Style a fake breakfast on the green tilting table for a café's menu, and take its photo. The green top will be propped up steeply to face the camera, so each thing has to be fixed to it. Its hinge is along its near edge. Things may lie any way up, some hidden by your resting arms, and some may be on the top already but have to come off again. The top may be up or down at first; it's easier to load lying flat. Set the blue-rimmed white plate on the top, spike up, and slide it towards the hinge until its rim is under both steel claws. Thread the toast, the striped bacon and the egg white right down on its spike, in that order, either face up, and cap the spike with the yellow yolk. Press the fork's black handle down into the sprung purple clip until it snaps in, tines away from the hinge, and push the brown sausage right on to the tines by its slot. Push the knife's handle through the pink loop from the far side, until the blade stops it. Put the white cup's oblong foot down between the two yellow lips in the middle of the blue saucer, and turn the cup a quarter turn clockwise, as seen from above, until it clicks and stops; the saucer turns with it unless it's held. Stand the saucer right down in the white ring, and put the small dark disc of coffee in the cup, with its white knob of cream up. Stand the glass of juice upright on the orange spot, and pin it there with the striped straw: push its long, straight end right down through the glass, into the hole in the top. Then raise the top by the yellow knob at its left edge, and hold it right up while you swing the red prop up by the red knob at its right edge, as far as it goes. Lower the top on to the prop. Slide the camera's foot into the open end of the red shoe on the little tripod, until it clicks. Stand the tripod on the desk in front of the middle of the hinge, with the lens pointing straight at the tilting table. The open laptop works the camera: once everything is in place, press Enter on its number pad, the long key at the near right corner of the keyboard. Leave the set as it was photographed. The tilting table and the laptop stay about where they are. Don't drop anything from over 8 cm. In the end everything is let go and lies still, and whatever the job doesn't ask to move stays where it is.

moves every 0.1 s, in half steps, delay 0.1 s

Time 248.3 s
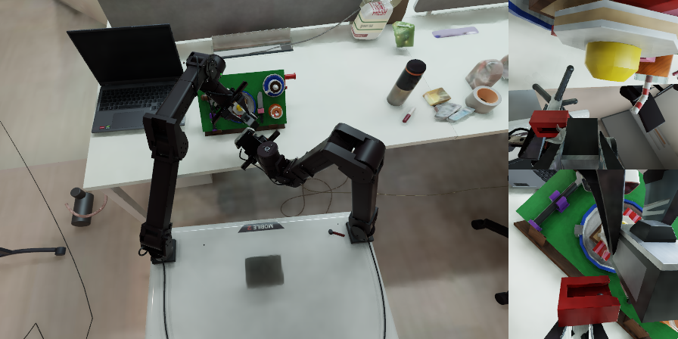C562 R491703387455533583570455555014 L490694397565574482564459565026

hold
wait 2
R502500502
R504498504504502500490
R505496507
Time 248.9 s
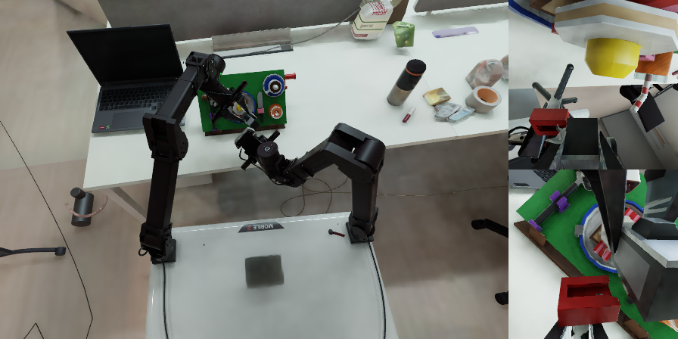C562 R490703388455532583570455555014 L490694396565574482564459566026

R507496507
R507496505
R507496505
R505494505
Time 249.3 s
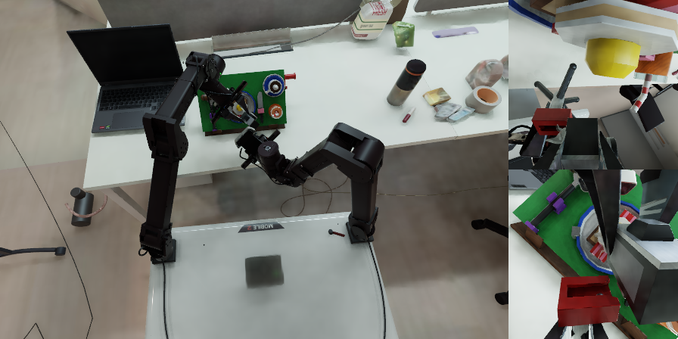C562 R491703388456531584571454554014 L490694396565573482564459566026

R505494505
R506496503
R504496502
R504496502
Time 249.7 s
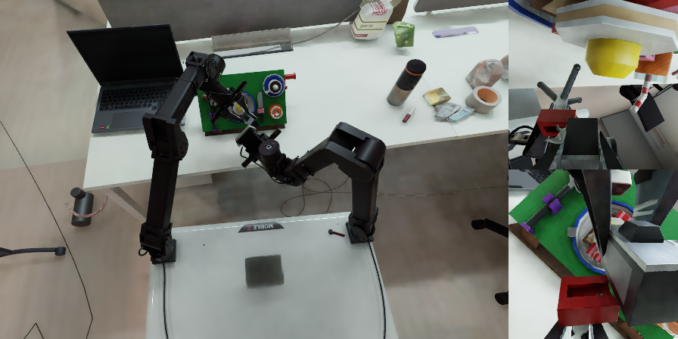C562 R491702389456531584571455554014 L490694396565573482563459566026

R504496502
R502494502
R502492502
R502492502
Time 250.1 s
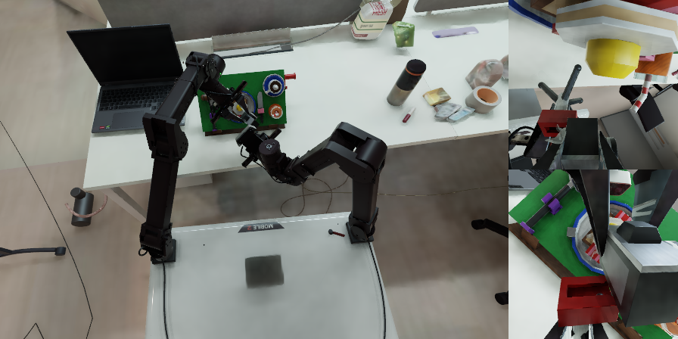C562 R492701389456531584571454554014 L490694397565573482563459566026

R502492502
R502494504
R504496504
R506496503
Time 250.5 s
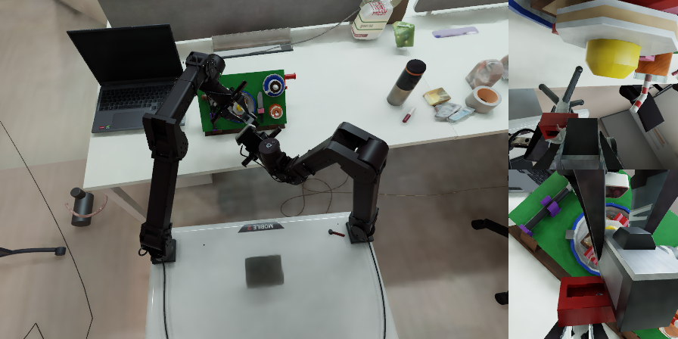C562 R492701390456531584571454554014 L490694397565573482563459566026

R506496503
R509496507
R511496509
R513494510
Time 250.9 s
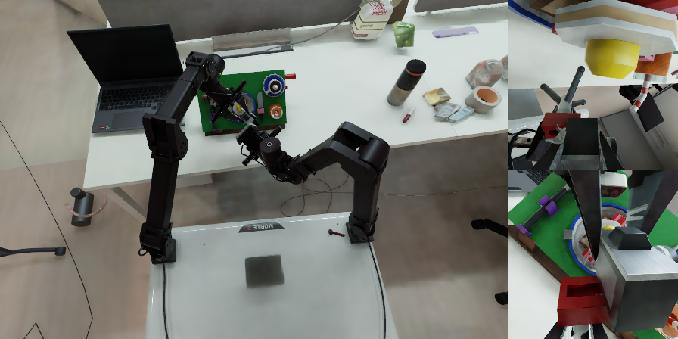C562 R492700390455531584570455554014 L490693397566573482563459566026

R515492510
R515492510
R515490512
R518488514
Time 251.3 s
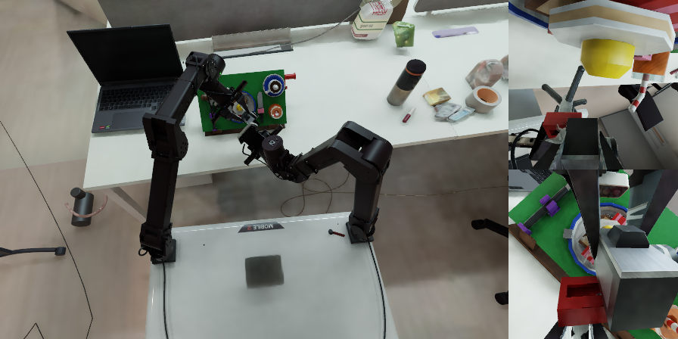C562 R493700390453532582569455557014 L491693397566573483563458566026

R518488516 L498502498
R522486519502506500490 L498502498
R526484521502508500490 L496504496
R526484523502510500490 L496504496
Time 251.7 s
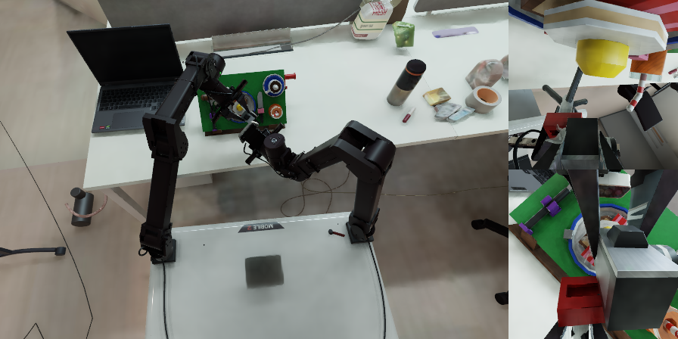C562 R495699392453532582569455557014 L490693397566573482563459566026

R515492512502506500490
R509496507
R507494505
R507496505
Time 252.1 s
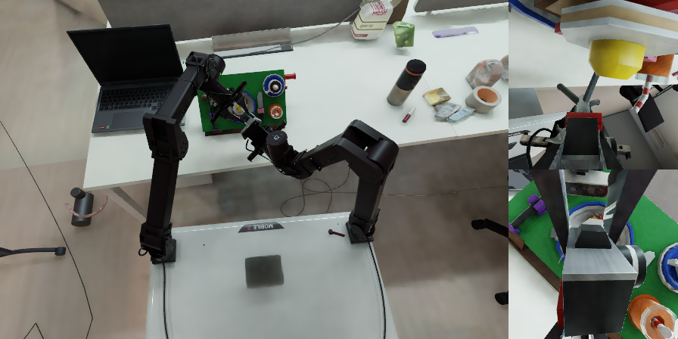C562 R496698393454532583569455556014 L490694396565574482563460566026

R507496505
R507496505
R506496503
R506496503
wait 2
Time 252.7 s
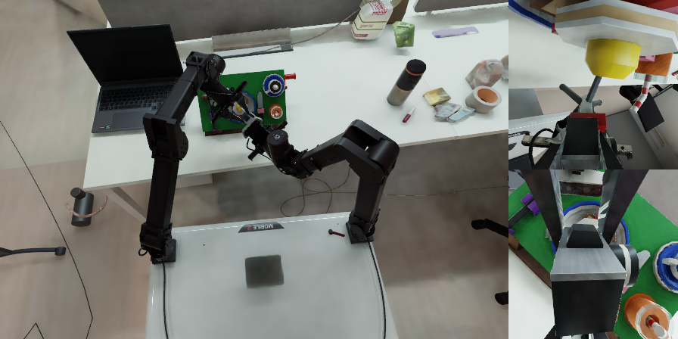C562 R496698394455531584570454555014 L490694397565574482563460566026

hold
R500500500500500500514
R500502500500500500513
R506496485500500500510
R514492467
R512492465
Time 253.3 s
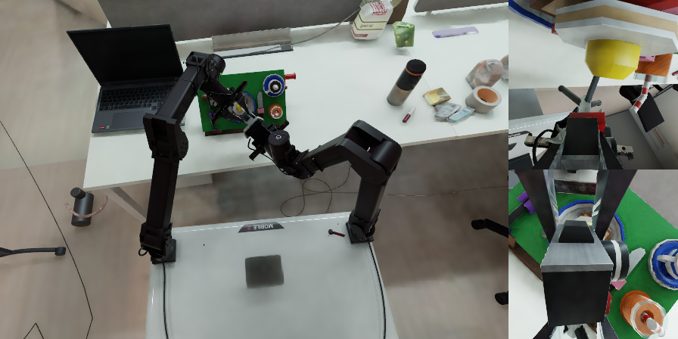C562 R499696392456530584571454553026 L490694397565574482563460566026

R509498473
R509502477 L502488484498496502490
R509502477 L503476470498492504490
R508502479494500499500 L503468470497482508490
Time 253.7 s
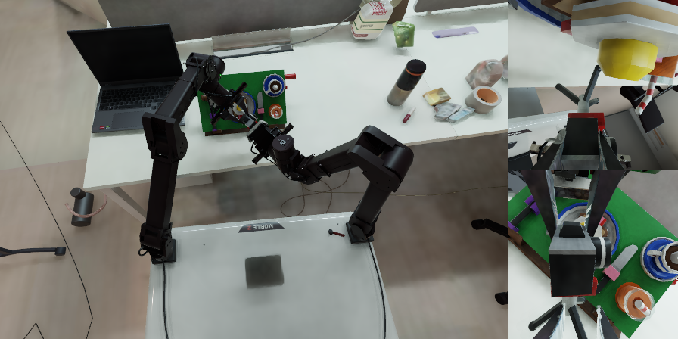C562 R501694388456530585571454553026 L490693393564574481563463568026

R510502479494500501500 L505470478497474510490
R516504482492502501500 L497488488492466515490
R518506486492502501500 L495496491492462519490
R519506490492504501500 L493500495492460519490
